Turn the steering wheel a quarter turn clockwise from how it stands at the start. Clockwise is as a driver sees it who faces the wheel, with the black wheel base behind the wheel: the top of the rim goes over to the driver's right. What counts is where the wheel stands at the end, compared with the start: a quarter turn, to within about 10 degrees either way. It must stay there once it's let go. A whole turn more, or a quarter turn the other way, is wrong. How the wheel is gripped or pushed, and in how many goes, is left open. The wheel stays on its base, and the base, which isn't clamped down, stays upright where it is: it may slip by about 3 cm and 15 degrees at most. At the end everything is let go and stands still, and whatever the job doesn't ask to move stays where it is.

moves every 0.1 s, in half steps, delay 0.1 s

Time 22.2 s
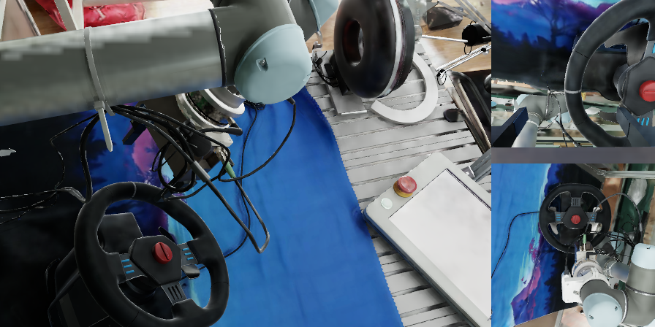C563 R471654322437570466451498587108

hold
hold
hold
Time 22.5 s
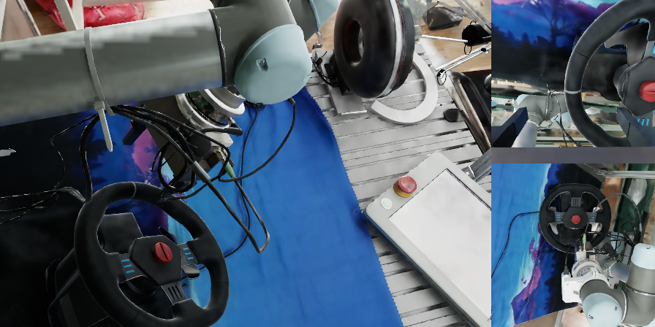C563 R471654322437570466451498587108

done
